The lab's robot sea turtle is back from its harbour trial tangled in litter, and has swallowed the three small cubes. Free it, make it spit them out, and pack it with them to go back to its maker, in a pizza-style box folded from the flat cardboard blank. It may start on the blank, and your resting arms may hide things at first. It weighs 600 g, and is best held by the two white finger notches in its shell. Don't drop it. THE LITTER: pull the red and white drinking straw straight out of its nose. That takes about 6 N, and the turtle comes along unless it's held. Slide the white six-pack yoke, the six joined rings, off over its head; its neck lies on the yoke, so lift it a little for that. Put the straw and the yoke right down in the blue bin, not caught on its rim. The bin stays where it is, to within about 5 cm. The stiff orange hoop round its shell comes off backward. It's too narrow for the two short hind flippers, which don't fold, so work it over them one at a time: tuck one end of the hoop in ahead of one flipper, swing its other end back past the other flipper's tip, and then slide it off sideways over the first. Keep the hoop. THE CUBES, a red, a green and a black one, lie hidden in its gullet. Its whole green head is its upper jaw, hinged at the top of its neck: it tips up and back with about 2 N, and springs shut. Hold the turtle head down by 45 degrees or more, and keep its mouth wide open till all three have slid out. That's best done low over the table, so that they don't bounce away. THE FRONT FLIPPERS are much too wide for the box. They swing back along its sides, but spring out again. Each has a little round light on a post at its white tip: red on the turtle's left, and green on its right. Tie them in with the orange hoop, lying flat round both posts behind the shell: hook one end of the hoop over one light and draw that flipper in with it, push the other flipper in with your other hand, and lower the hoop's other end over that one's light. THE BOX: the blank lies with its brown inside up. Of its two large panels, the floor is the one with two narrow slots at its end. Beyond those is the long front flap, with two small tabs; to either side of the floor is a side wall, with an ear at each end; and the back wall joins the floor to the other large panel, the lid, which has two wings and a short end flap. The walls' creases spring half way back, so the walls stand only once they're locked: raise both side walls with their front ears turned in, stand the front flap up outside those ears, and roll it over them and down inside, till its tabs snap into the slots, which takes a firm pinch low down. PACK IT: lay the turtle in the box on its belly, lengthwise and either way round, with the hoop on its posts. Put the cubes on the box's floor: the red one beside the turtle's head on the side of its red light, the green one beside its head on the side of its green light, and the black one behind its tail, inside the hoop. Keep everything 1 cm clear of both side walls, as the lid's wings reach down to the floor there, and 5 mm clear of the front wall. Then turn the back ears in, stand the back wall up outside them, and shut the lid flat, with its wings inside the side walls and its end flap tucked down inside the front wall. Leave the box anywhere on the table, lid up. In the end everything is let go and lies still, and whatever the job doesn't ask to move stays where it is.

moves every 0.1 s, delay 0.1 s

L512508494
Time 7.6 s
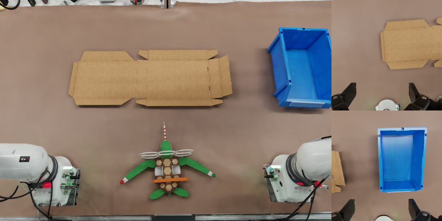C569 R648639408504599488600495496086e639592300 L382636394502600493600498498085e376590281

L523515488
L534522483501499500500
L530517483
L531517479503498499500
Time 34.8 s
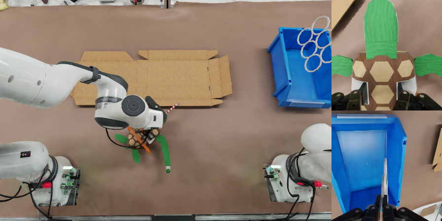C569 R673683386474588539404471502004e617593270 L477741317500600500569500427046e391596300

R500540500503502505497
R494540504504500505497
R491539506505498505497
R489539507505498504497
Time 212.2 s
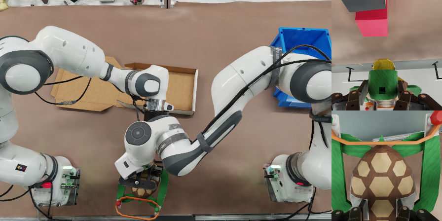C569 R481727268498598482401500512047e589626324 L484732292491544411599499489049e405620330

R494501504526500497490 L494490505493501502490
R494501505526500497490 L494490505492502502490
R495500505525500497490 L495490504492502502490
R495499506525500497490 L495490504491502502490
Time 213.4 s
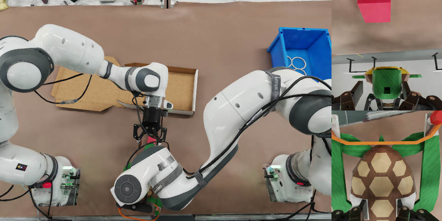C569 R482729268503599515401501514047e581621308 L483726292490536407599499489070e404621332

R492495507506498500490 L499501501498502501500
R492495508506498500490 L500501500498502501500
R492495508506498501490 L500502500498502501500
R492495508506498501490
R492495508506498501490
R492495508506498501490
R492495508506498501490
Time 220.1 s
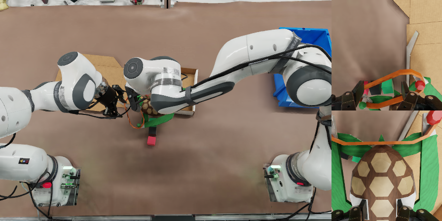C569 R495729351521597510466498594047e593623326 L454726339534594491517503599063e388591262

R508503534497522501490 L490498503503495501500
R506502528497520501490 L490498503503495501500
R507502532497521501490 L491498503503495501500
R506501532497521501490 L492498503503496500500
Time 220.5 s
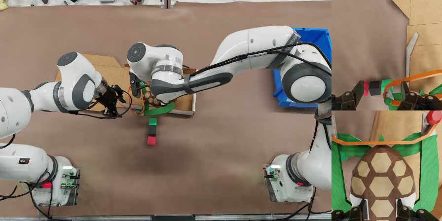C569 R498730364522597506483498599047e594626330 L453726339534594492516503599063e388591261

R506501529497520501490 L493499502503496500500
R505504526497518501490 L493499502503496500500e503503484
R503507521497517501490 L494499502503497500500e503503485
R502508517497515501490 L493499502503497501500
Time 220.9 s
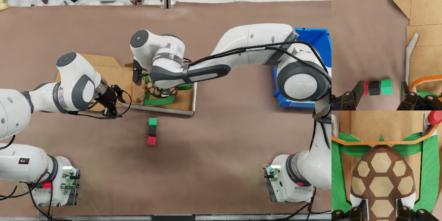C569 R500730374522597503497498600047e593630332 L454726338534594493514503599063e388592260

R501508513498513501490e495509502 L492498504503497501500
R500505508498511501490e496505500 L491498505503497501500
R499505503498509501490 L491499504502497500500
R497505500499507501490 L492499504502497500500
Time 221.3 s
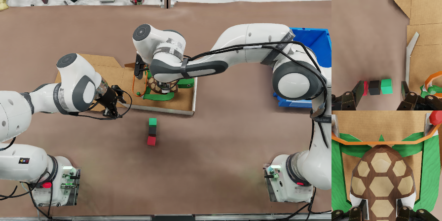C569 R501733378523597500504499600047e593633334 L454725338534594493515502599063e388592259

R497507498499506501490 L492499504502497500500
R497509498499506501490 L492499504502497501500
R498510499499506502490 L492499504502497501500
R497509500499506502490 L492499504502497501500
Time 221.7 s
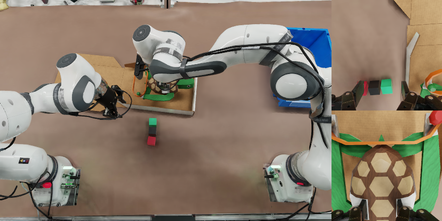C569 R502735378523597500505499600047e592634334 L454726338534594493514502599063e388592259

R497506501499506502490 L492499504502497501500
R496503501499506502490 L492499504502497501500
R496501500500506502490 L493499503502498500500
R495500500500505502490 L495499502
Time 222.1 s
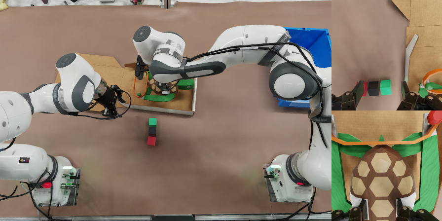C569 R502736378523597499506499600047e592635334 L453726339534594494513501599063e389592259

R496500499500505502490 L497499501
R496500499500505502490
R497501500500505502490
R497501500500505502490
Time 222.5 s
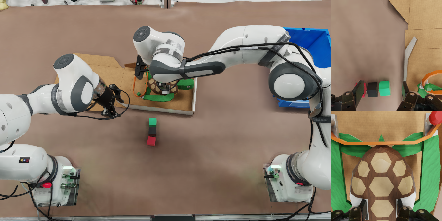C569 R502736378523597499506499600047e592635334 L452725339534594495512500599063e389592257

R497501500500505502490
R497501500500505502490
R497500500500505502490
R497500499499504502490
R498499499500503501490
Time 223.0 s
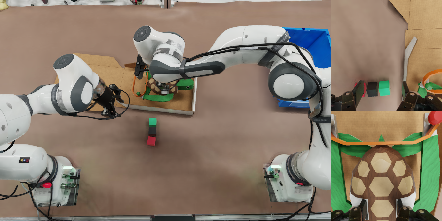C569 R501737378522597499509500600047e591635334 L452725339534594496512500599063e389592257

R499498499
R499498499
R499498499
R499498499
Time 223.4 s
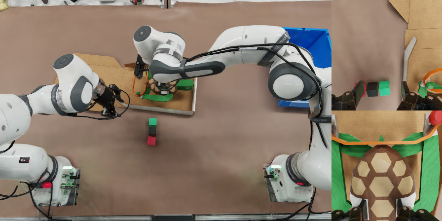C569 R501737378522597498509499600047e591635334 L452725339534594496512500599063e389592257

R499498500
R500498500
R500498500
R501498500
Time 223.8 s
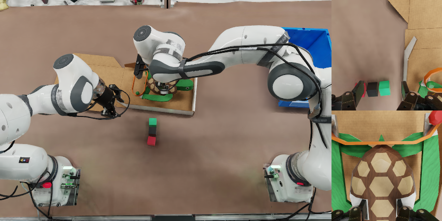C569 R501737378522598498510500599047e591635334 L452725339534594496513500599063e389592257

R501498499
R501503499500500503490
R500509499500500506490
R502514499500500507490
R506517498500500506490
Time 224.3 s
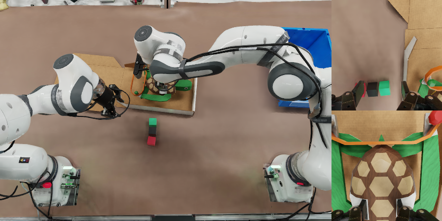C569 R499738379518598499510499599047e592635334 L452725339534594496513500599063e389592257

R509517497500500503490
R509516496
R508514496
R506513497
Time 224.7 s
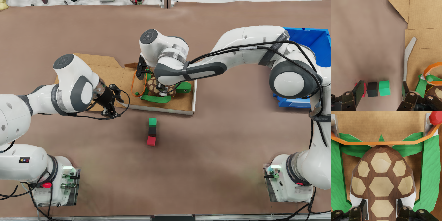C569 R500744379515599498511500599047e593635336 L452725339534594496513500599063e389592257

R504511498
R503511499
R503512499
R502512499
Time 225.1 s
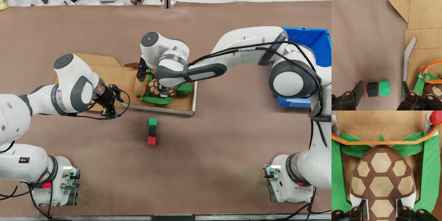C569 R500747378514599498511501599047e593636336 L452725339534594496513500599063e389592257

R502513499
R502510500
R502507500
R502504501
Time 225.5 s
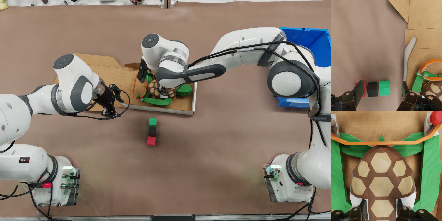C569 R500749378514599497511502599047e593637337 L452725339534594496513500599063e389592257

R502503501
R502502501
R502502501
R502502501
R502502501
R502502501
R502502501
R502502501
